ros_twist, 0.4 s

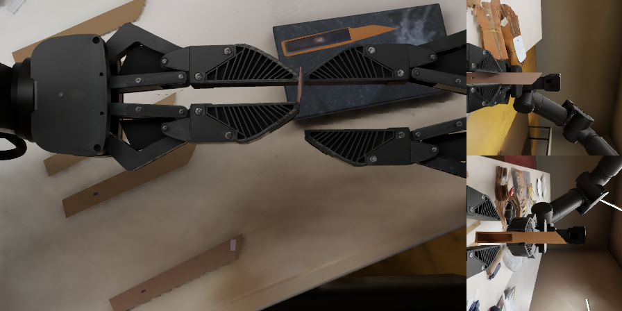R 354 -1 154, 0 100 -1, 100 0 0, 33. L 355 25 186, 0 -100 0, -100 0 1, 15. Camera 302 21 708, 3 7 -100, -1 -100 -7

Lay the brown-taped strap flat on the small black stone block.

right_twist: {linear: {x: 0.000, y: 0.007, z: 0.000}, angular: {x: 0.00, y: 0.00, z: 0.00}}
right_gripper: {position: 0.010}
left_twist: {linear: {x: -0.001, y: -0.001, z: 0.000}, angular: {x: 0.00, y: 0.00, z: 0.00}}
left_gripper: {position: 0.010}
